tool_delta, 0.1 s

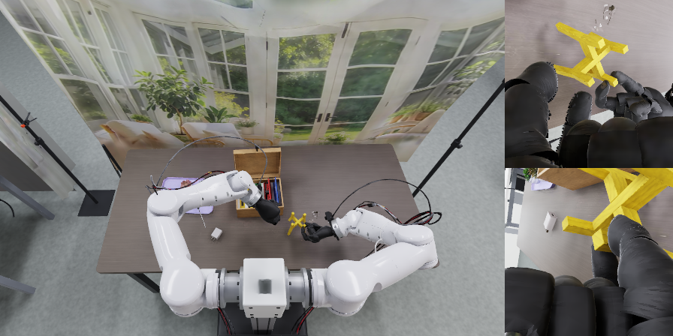R 209 1258 533, -39 73 56, 81 -2 59, 6, tips 19 -133 189, 17 -153 185, -2 -123 118, 10 -123 107, 24 -120 99. L 69 1175 566, 21 94 29, 83 -1 -56, 24, tips -20 123 196, -19 156 194, -28 122 116, -12 121 111, 6 120 103. Camera 1365, -2 82 57, 100 2 0

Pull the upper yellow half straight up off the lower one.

R509443511509500492494t500500500i500500500 L471528533495497516503t501501500
